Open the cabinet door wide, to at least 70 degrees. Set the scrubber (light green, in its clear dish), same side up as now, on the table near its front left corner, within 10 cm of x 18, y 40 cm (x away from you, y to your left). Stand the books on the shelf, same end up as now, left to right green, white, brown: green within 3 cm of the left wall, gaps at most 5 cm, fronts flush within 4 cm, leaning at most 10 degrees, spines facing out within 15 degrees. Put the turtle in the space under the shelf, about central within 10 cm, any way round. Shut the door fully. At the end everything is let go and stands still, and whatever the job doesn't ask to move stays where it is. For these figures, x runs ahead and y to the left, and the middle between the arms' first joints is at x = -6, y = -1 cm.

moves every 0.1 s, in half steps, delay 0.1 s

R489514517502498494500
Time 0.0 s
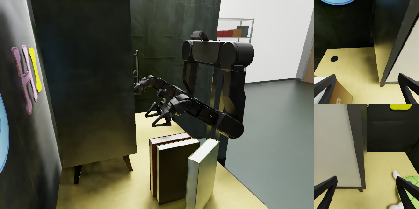C520 R452586543413536467465501594099e551611592 L491587436413538470468500595099e599610461

R479530535507494488500
R456554567514492479500
R440562589518490475500
R430570604521490471500
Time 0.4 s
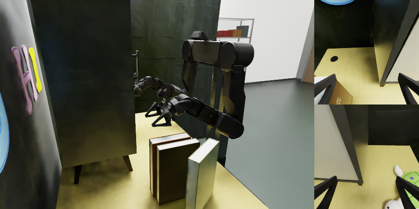C520 R449593549420547462458503591099e548608599 L491587436413538470468500595099e599610461

R429576608522488470500
R428582610522490468500
R427582612522490468500
R430580611522490468500
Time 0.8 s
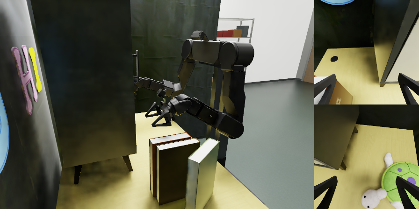C520 R437608566437567461449501586099e535598616 L491587436413538470468500595099e599610461

R431582613524490468500
R438582601522488468500
R443580598520490469500
R452564585518494475500
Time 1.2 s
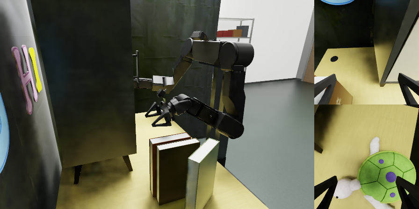C520 R425623585456584467439500580099e520586624 L491587436413538470468500595099e599610461

R463556578516498478500
R477542558512498483500
R483530547511498487500
R490514533506498494500
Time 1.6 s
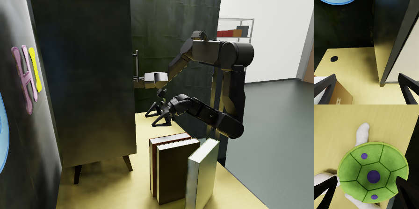C520 R418633595469591472436501577099e508577623 L491587436413538470468500595099e599610461

R496502522
R498496516
R500496513
R500496513
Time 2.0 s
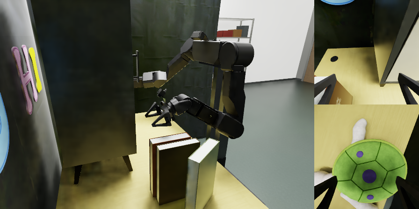C520 R417634596470592473436502577099e505575623 L491587436413538470468500595099e599610461

R500494513
R498496510
R498498506
hold
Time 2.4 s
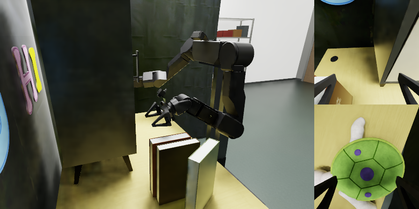C520 R417634598470592474436501577099e505575623 L491587436413538470468500595099e599610461

hold
R498496499
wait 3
R500522500
R500546500
R507558498
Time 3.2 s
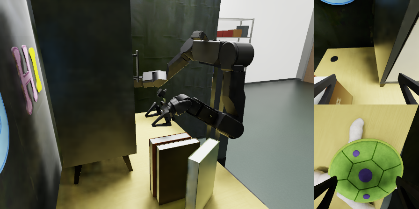C520 R416635599468591475436499577099e505574623 L491587436413538470468500595099e599610461

R510560495
R508552484
R508548477
R528534463498502495500
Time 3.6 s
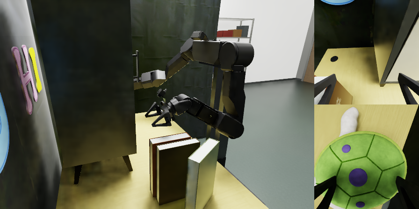C520 R416643601468591476436498577099e503574622 L491587436413538470468500595099e599610461

R552530451498508493500
R580532425495508496500
R592528412494510498500
R594522398494508500500
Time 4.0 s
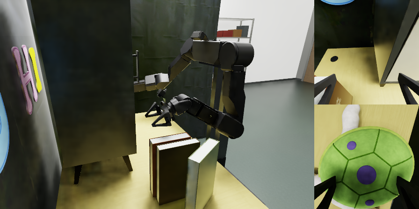C520 R422644597467592481444497583099e511581622 L491587436413538470468500595099e599610461

R597522397492508497500
R598520401492510497500
R599520410494512498500
R598518412495512496500
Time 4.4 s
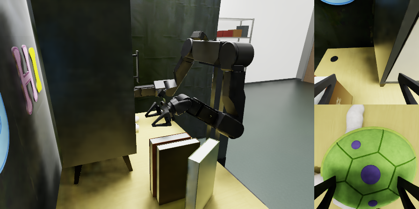C520 R436644583464592483454497589099e527593618 L491587436413538470468500595099e599610461

R600520413493512495500
R599520415493514495500
R602520418494514494500
R596520424494512494500
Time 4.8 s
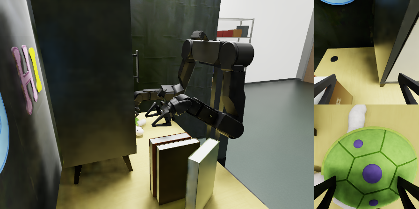C520 R450644570461591488465497593099e540602611 L491587436413538470468500595099e599610461

R590520428494508494500
R576520443496506494500
R563522455496504492500
R547496470496500492500
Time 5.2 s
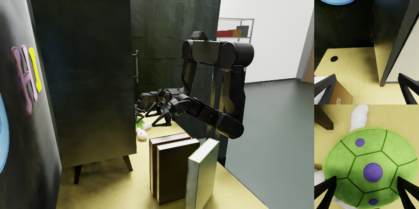C520 R461644561459591490471498596099e549607604 L491587436413538470468500595099e599610461

R535468481496500492500
R524448487
R511436487e492496510
R505458491e492496510
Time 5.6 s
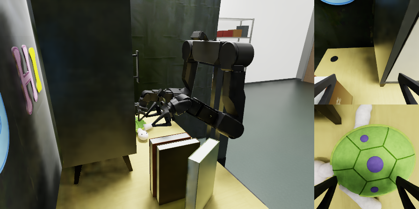C520 R466638559464593490472499596099e550608603 L491587436413538470468500595099e599610461

R498480493
R499494496
R502496494
R502496494
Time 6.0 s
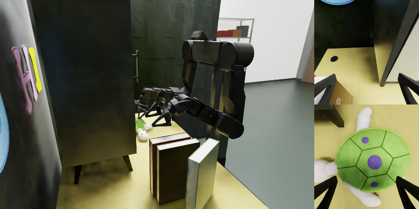C520 R466635558463592490472499596099e550607604 L491587436413538470468500595099e599610461

R502496494
R501496496
hold
hold
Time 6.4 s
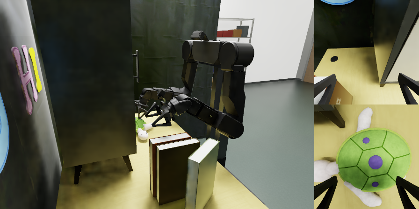C520 R466634558463592489472500596099e550607604 L491587436413538470468500595099e599610460

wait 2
L493478508497504508500e497498490
L480422531492512529500e492492463
L472360566485524552500e483480430
L483314594480534567500e477470404
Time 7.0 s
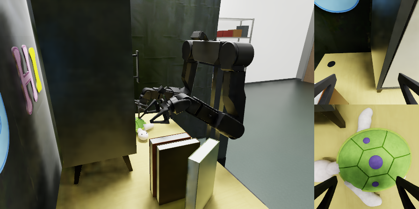C520 R466634558463592489472500596099e550607604 L489579440407526473472498596099e598609457

L506320606482538566500e477464406
L523362596487534553500e484466422
L523416566494522534500e489476447
L512464530497510514500e494488476
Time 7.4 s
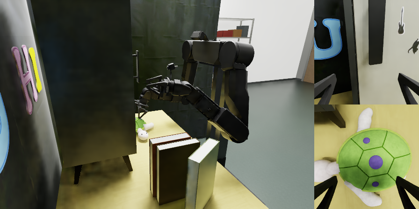C520 R466634558463592489472500596099e550607604 L489549457402484493493500600099e595604442

L504490512
L502494505
L503494503
L503494503
L503494503
L501494503
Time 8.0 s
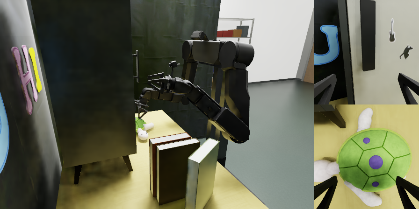C520 R466634558463592489472500596099e550607604 L490546459402480496496500600099e594603439

L501496503
hold
hold
hold
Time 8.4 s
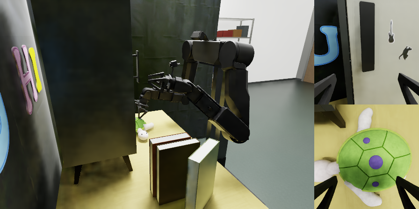C520 R466634558463592489472500596099e550607604 L490546459402480496496500600099e594603439

hold
R500500500497492509494 L483496500500500500483
R500498500494486517494 L468492499500500500483
R510500512494478523484 L456488499500500500472
R518504519492474527488 L450500497501498496482
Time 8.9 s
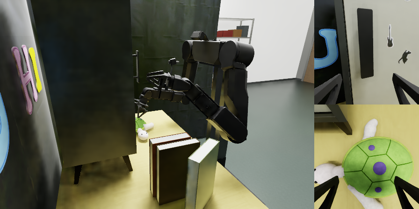C520 R464632555454587480464503593091e551606606 L488543460403478497497502600076e590602438

R519502524492474529481 L453504500503498497484
R515496523487474531488 L458504499503498497493
R515492524485474529480 L463506497501498496495
R518494528486474527487 L465506496
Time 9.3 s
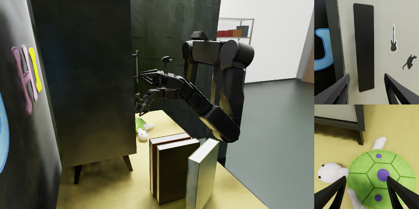C520 R466629554441569459444502583065e558601618 L481541460402479497497501600055e582601438

R515490529484474526479 L477510498
R519494530484474522486 L485512499
R524486534482474519476 L492510499501500498460
R526474533481472517484 L492510499501498498460
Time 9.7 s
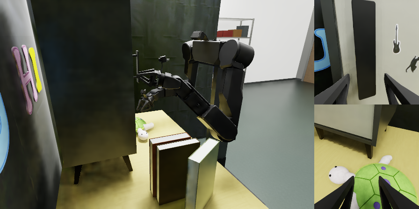C520 R470621554441543432425501566033e561593631 L478541460402479498497502600040e580600438

R529452536481470517478 L493510495503498499460
R529436536482470515486 L492510499501500498472
R528420534483468513489 L492510499501498496472
R529406525481466512500 L492510497501498496472
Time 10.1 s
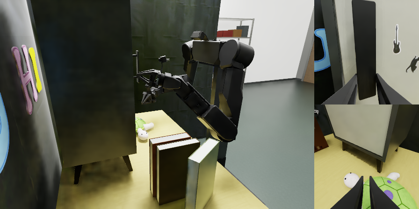C520 R476608556453524415413502549009e560584641 L478541460402479497497501600029e580601438

R523402523483468513500 L492510499
R523402519484468509500 L494510500
R516420514487472506495 L494510500
R506430513491478507495 L494510500
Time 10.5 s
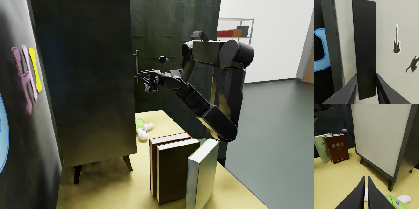C520 R483586559477506403403502523000e553573650 L478541460402479497497501600029e580601438

R498444510492486505500 L494510500
R498460510494490504500 L494510500
R497478508497494503500 L494510500
R493494508 L494510500
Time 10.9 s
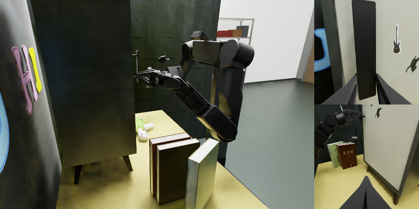C520 R484578559485500401401501514000e549568652 L478541460402479497497501600029e580601438

R493500508 L494510500
R493502508 L494510500
R493502508 L494510500
R493502508 L494510500
R494502506 L494510500
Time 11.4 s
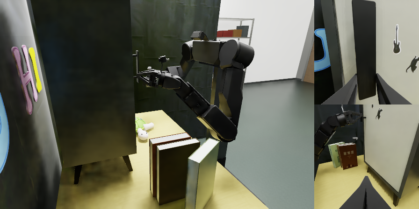C520 R484578559486499401401501514000e548568652 L478541460402479497497501600029e580601438

R496500505 L494510500
R497500503 L494510500
L494510500
L494510500
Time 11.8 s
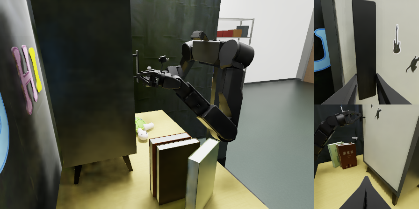C520 R483577560486500401401501514000e548568652 L478541460402479497497501600029e580601439

L494510500
L512510509501492498490
L532510518501484498490
L559506536503476499490
L575510546504472499490
L578506556506474500490
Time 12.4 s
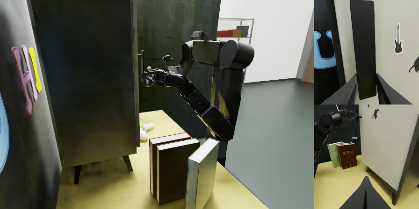C520 R483577560486500401401501514000e548568652 L485541463404479482481504598029e581605449

L574508559506474500490
L563508555506478500490
L554510551507482498490
L539508540505488498490e517506553
